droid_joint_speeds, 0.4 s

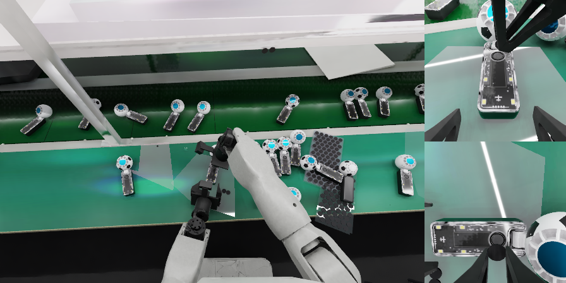R joints -13 -1 28 77 62 -38 76, 519 53 56, 3 27 -96, 97 -23 -4, 17. L joints -24 4 -14 -92 -2 3 -3, 439 83 26, 89 -20 -42, -23 -97 0, 71. Torso joints -157. Base. Head 0 60. Camera 162 59 855, 50 1 -87, -1 -100 -2

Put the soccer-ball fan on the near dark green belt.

[0.00, 0.01, 0.00, -0.02, 0.00, 0.01, -0.01, 0.83, 0.08, 0.00, -0.06, 0.09, 0.05, -0.01, -0.04, 0.22, 0.000, 0.000, 0.000, 0.000, 0.00, 0.00]
